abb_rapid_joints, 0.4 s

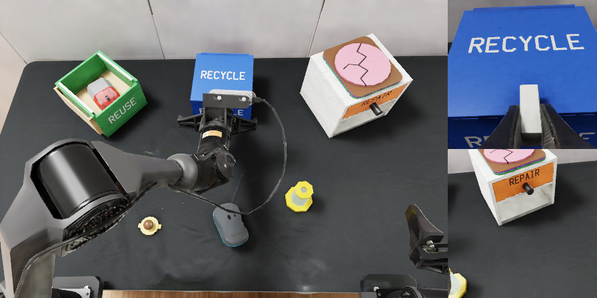R joints -4 0 -28 3 60 -1, 118 -307 257, 88 -1 -47, -4 -100 -5, 100. L joints -52 123 -62 -67 -47 34, 418 23 98, 91 -6 -42, -7 -100 0, 12. Camera -1 -5 718, 44 3 -90, 0 -100 -3
T_ROB_R: MoveAbsJ [-3.9,-0.2,-27.7,2.7,59.9,-0.6], vmax, fine, tool0;
T_ROB_R: g_MoveTo 99.8;
T_ROB_L: MoveAbsJ [-52.1,123.5,-62.1,-66.9,-47.0,33.8], vmax, fine, tool0;
T_ROB_L: g_MoveTo 12.0;

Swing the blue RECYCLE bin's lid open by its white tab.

T_ROB_L: MoveAbsJ [-52.5,120.1,-62.3,-69.8,-47.2,38.1], vmax, fine, tool0;
T_ROB_L: g_MoveTo 7.7;
